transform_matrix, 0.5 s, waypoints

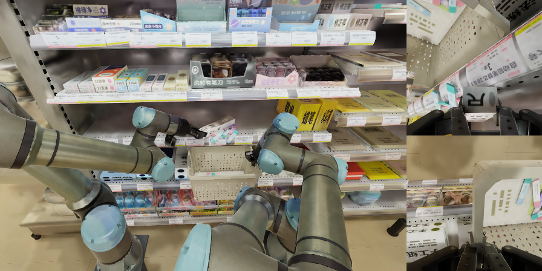R 300 -234 730, 40 11 -91, 1 99 12, 4. L 393 -3 842, 50 -67 -55, 80 60 0, 37. Camera -329 15 1316, 83 -3 -56, -4 -100 -1
right matrix: -0.915 0.006 0.403 0.300 0.056 0.992 0.111 -0.234 -0.399 0.124 -0.908 0.730; gripper: 0.004
left matrix: -0.332 0.797 0.505 0.393 0.437 0.604 -0.667 -0.003 -0.836 -0.001 -0.548 0.842; gripper: 0.037

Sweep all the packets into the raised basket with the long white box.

right matrix: -0.915 0.005 0.404 0.300 0.054 0.993 0.109 -0.261 -0.401 0.122 -0.908 0.730; gripper: 0.000
left matrix: -0.257 0.884 0.390 0.377 0.482 0.467 -0.741 -0.009 -0.838 -0.003 -0.546 0.842; gripper: 0.000
